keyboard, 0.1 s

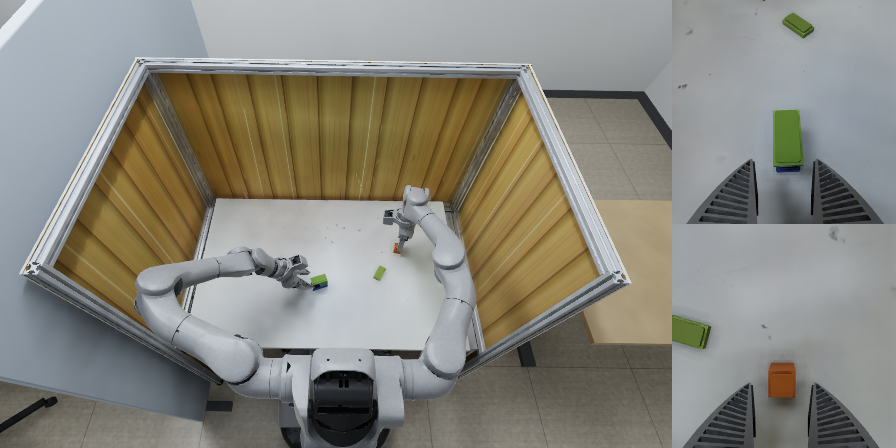R 293 1346 757, 0 100 0, 21 0 98, 57. L -94 1339 578, 48 86 17, 30 2 -95, 56. Camera 1416, 1 85 53, 100 -1 0

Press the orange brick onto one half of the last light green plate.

L> a3 f4 i1 l4 z2
